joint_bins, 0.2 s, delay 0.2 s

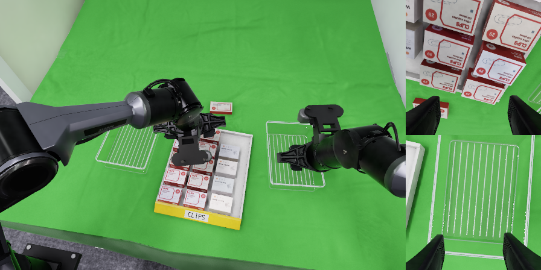R joints 16 89 -48 -4 32 7, 323 -226 126, 36 9 -93, 20 -98 -2, 50. L joints -40 117 -84 16 48 115, 366 41 102, 31 -2 -95, -21 97 -9, 58. Camera 12 -38 689, 51 8 -85, 15 -99 0

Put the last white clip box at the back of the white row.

128 128 128 128 128 128 127 141 114 146 121 120 126 146
